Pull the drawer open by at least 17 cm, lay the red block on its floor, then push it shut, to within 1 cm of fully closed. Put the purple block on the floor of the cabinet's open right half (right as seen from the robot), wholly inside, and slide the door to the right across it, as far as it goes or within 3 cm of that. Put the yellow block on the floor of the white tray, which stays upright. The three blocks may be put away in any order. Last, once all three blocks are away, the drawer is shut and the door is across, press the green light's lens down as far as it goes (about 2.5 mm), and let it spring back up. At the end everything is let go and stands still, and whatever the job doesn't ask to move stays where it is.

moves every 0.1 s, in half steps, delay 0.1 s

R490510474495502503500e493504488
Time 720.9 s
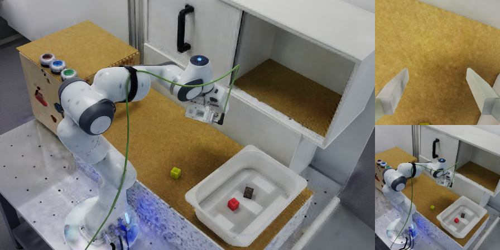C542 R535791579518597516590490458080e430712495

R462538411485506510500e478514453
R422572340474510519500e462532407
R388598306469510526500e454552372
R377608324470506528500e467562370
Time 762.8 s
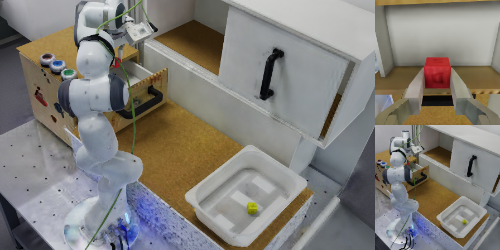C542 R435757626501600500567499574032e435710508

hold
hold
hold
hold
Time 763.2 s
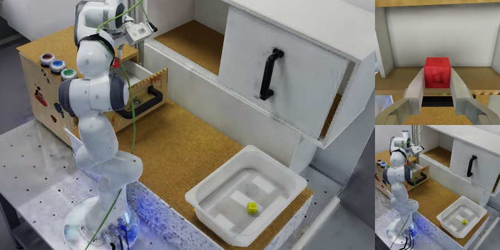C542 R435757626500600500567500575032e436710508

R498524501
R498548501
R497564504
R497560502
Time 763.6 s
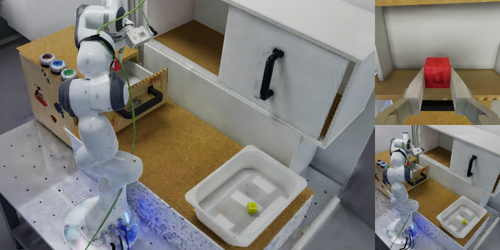C542 R435765627500600499567500575032e435710508

R496552500
R497554499
R497558502
R497558502
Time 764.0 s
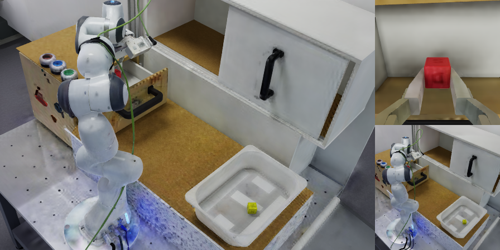C542 R434777627500600500567500575032e435710508

R497556502
R497556502
R497558504
R497558504
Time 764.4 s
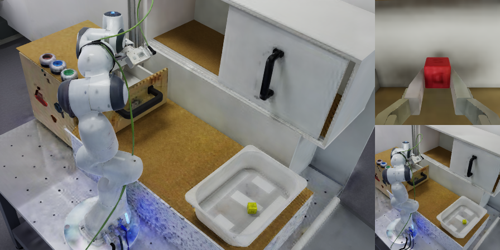C542 R433789627500600500566500575032e435710508

R499556503
R498556501
R498552501
R498548501
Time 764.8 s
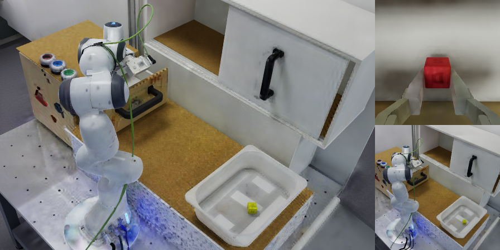C542 R433800627500600500567500575032e436710511

R500534500
R500526500
R500512500499500498519
R501504502499500498519
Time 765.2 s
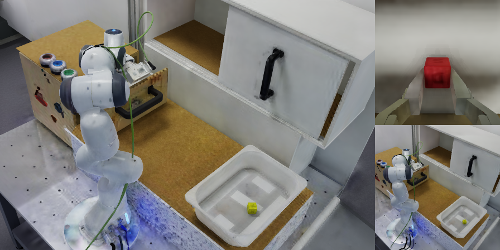C542 R433806627500600500567500575034e436710512

R501500502500500500515
hold
hold
hold
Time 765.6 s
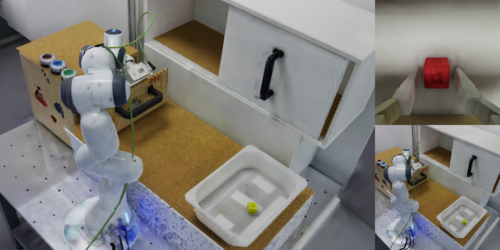C542 R433806627500600499567500575049e436710512

hold
R500462500
R502424499
R511400487500500500460
R520410478500500500460
R529428470498500501465
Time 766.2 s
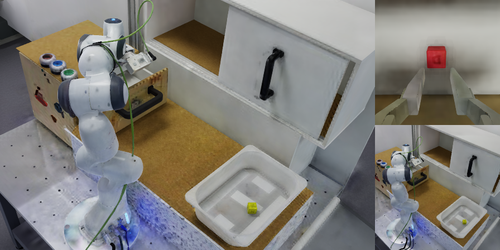C542 R436789626500600501567499575015e435710507

R533428468498500501485
R536424466
R536424466
R521458479
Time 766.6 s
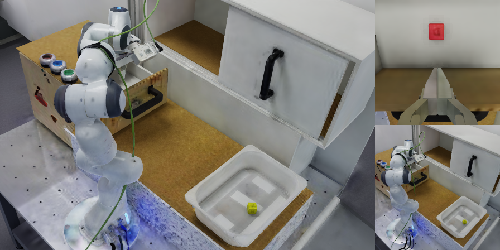C542 R443773619500600500567500575000e434711501

R506490494
R497510502
R499504503
hold
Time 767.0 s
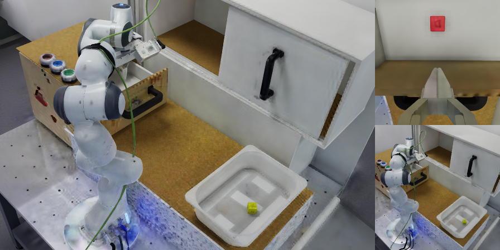C542 R443772618500600500566500575000e434711499

hold
hold
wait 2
R516500484
R533500468
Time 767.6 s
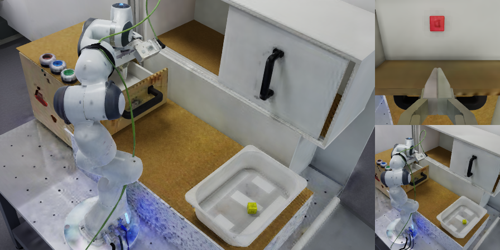C542 R444772618500600500567500575000e434711498

R546500459
R542502461
R539502462
R539502462
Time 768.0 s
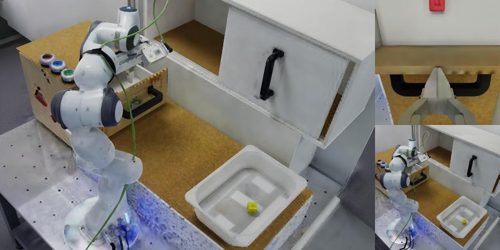C542 R453772609500600500567500574000e433712492

R538512465
R534522467
R520542482
R509552495
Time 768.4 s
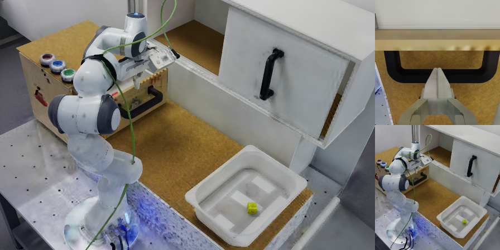C542 R460776603500600499567501574000e432713488

R491554509
R485548515
R476524523
R472510527
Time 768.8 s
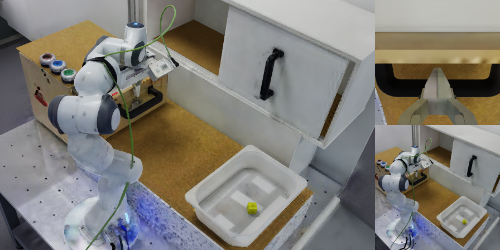C542 R458785605500600500567500575000e432713489

R466500533
R465500536
R459500541
R455500543
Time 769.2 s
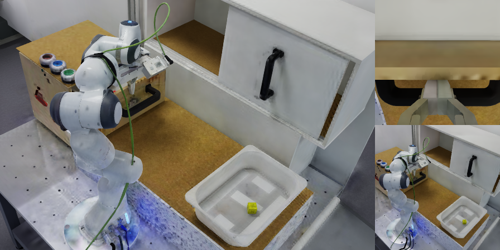C542 R450785611500600500567500575000e433712494

R457500542
R457500542
R457500542
R457500542
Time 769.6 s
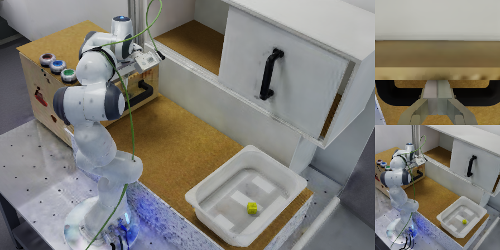C542 R442785619500600500567500575000e434711500

R455500543
R457500542
R457500542
R459500541
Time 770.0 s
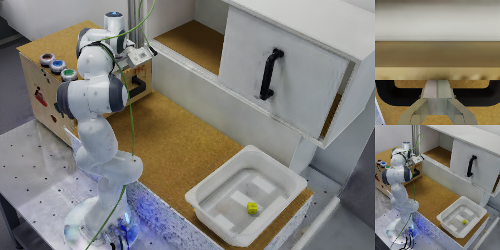C542 R433785627500600500567500575000e435710508

R457500542
R458500544
R461500540
R464500538
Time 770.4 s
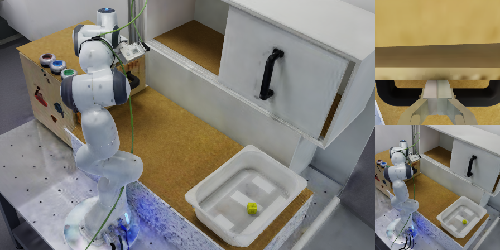C542 R425785635500600500567500575000e436710516

R473500529
R477500524
R484462495
R486422471
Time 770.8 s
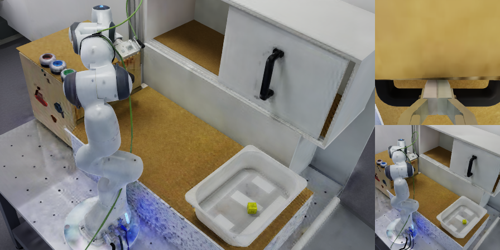C542 R420784639500600500567500575000e436710519

R470398459
R455408463
R450440475
R454454480
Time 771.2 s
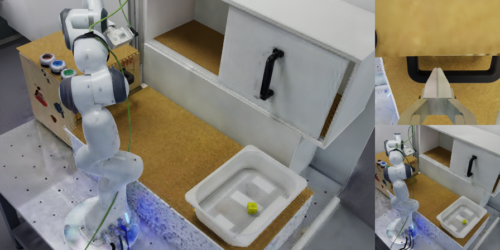C542 R412765631500600500566500575000e435710514

R460468477
R456476474
R454490475
R454496475
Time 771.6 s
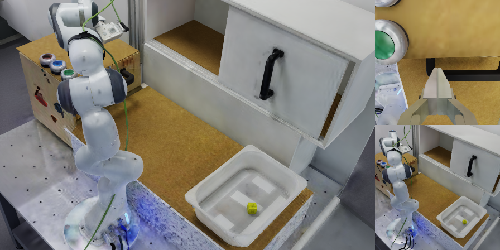C542 R403759626500600500567500575000e434710512

R454502475
R456506474
R458508478
R465508483
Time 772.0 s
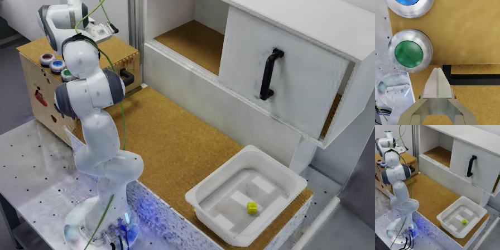C542 R393760621500600500567500575000e432710510

R472506486
R486502492
R487502493
R487502493
